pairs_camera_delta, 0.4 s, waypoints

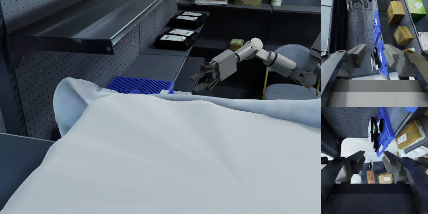R 133 -87 1297, -77 51 -38, 21 77 60, 42. L 213 76 1070, -64 -20 74, 11 93 35, 41. Base. Camera 712, 0 -88 -47

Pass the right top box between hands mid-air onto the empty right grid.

R: position x=+0 y=+0 z=+0 rotation rx=+0.1 ry=+0.0 rz=+0.1 grip=-1 | L: position x=+0 y=+0 z=+0 rotation rx=+0.1 ry=+0.0 rz=-0.1 grip=-1 | base forward=+18 left=-7 turn_left=+0.4
